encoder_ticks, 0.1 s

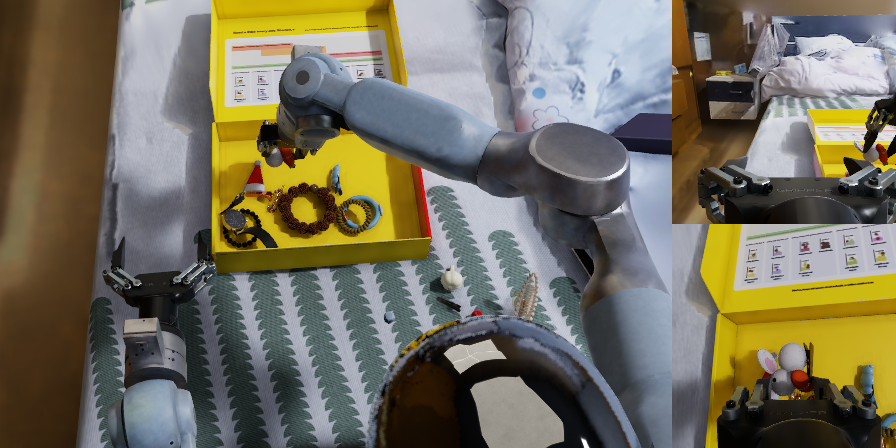R joints 17 80 -61 51 146 -28 55, 691 7 86, 31 15 -94, -18 -96 -21, 44. L joints 73 -80 -31 -116 -8 24 5, 545 205 179, 96 -14 -24, -15 -99 -1, 103. Camera -41 104 1223, 46 -12 -88, -25 -97 0
2247,2960,1356,2628,3710,1727,2674,44,2877,1136,1695,732,1952,2322,2105,103

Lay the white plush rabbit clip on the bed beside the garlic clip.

2251,2955,1360,2639,3714,1728,2679,37,2877,1136,1695,732,1952,2322,2105,103
